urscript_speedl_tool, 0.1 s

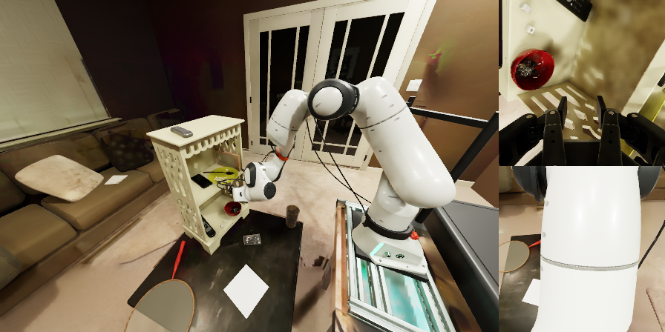R -119 614 700, -55 58 60, -66 -74 12, 40. Camera 967, -2 51 86, 100 4 0

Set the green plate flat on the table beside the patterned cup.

speedl(in_tool([-0.084, 0.095, -0.053, -0.08, -0.06, 0.69]), a=5)
rq_move(139)
